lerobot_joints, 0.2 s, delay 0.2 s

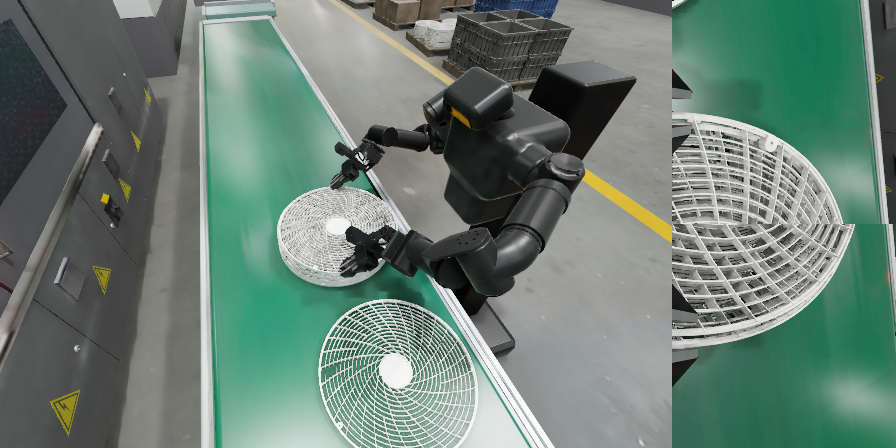R joints 30 -24 -27 -136 -58 63 -28, 352 -395 128, 68 -15 -71, -22 -98 0, 19. L joints 91 148 47 -117 113 -20 58, 453 54 128, 68 -15 -72, -21 -98 0, 19. Camera 655 615 973, -20 -66 -72, -95 30 0
{"right_j1.pos": 30.1, "right_j2.pos": -24.3, "right_j3.pos": -27.0, "right_j4.pos": -135.8, "right_j5.pos": -57.7, "right_j6.pos": 63.1, "right_j7.pos": -28.3, "right_grip.pos": 18, "left_j1.pos": 91.2, "left_j2.pos": 148.4, "left_j3.pos": 47.4, "left_j4.pos": -116.7, "left_j5.pos": 113.4, "left_j6.pos": -19.6, "left_j7.pos": 57.9, "left_grip.pos": 18}

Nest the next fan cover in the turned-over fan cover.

{"right_j1.pos": 29.9, "right_j2.pos": -24.4, "right_j3.pos": -26.7, "right_j4.pos": -135.6, "right_j5.pos": -57.8, "right_j6.pos": 63.1, "right_j7.pos": -28.6, "right_grip.pos": 0, "left_j1.pos": 91.4, "left_j2.pos": 148.6, "left_j3.pos": 47.3, "left_j4.pos": -116.4, "left_j5.pos": 113.3, "left_j6.pos": -19.8, "left_j7.pos": 57.8, "left_grip.pos": 0}
